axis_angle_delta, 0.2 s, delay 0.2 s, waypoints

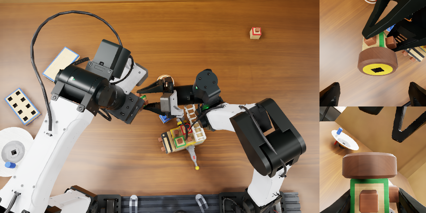R 292 78 174, -7 100 0, 79 6 62, 42. L 260 115 237, 19 -21 -96, -59 -81 6, 70. Camera 33 30 903, 31 0 -95, -2 -100 0

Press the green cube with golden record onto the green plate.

right position: -0.1 0.3 -0.8; rotation: -0.57 0.69 0.45 1.2; gripper: 3.2
left position: 0.0 0.0 0.0; rotation: -0.62 -0.72 0.33 0.4; gripper: 7.1
